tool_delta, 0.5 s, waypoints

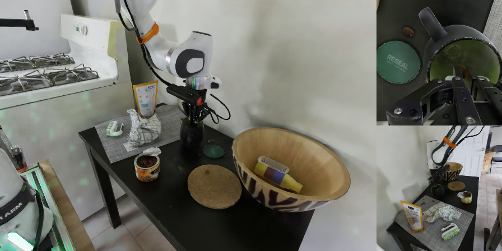R 40 406 668, -3 100 2, -72 -4 70, 11. Camera 503, 2 53 85, 100 -4 0

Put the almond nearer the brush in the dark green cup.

R499498516504500501489
